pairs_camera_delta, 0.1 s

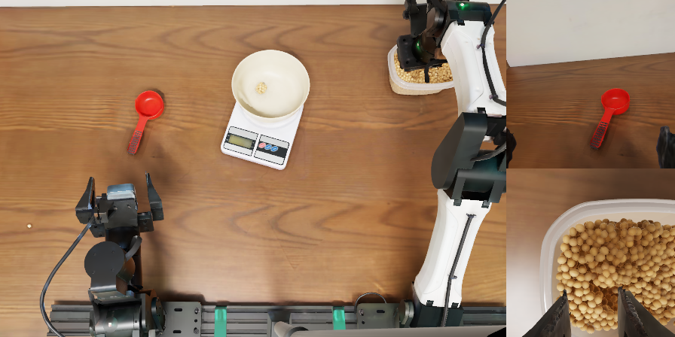R 345 -237 923, 5 2 100, 99 -12 -5, 27. L -239 25 761, -17 -88 44, 98 -9 20, 90. Camera 905, -1 -32 -95

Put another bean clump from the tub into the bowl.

R: position x=+7 y=+7 z=+9 rotation rx=-0.9 ry=+0.2 rz=+0.4 grip=+1 | L: position x=+0 y=+0 z=+0
